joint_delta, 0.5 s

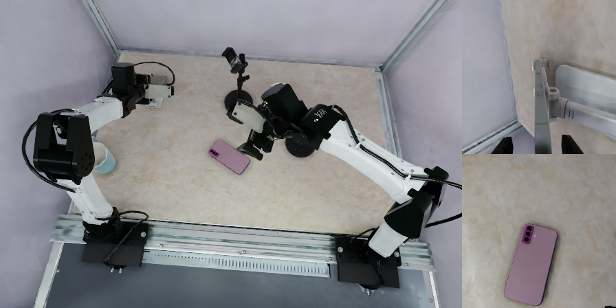R joints 50 109 102 -46 -15 -20, 285 11 214, 16 61 -77, 97 -26 0, 91. L joints -2 112 69 5 1 89, 528 381 93, 78 -4 -63, -63 1 -78, 40. Camera -39 38 883, 36 2 -93, 7 -100 1

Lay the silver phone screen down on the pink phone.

R500500500500499499501 L501469493481498500460
